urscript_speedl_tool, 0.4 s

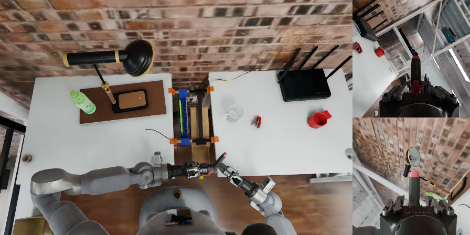R 177 927 92, -79 -28 54, 2 87 49, 47. L 150 933 83, 99 -7 10, -1 -86 -50, 24. Camera 1148, 0 95 31, 100 0 0

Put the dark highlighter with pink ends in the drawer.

speedl(in_tool([-0.001, -0.001, 0.000, 0.02, 0.01, -0.01]), a=5) # right
rq_move(255) # right
speedl(in_tool([-0.001, 0.001, -0.001, 0.00, 0.00, 0.00]), a=5) # left
rq_move(255) # left
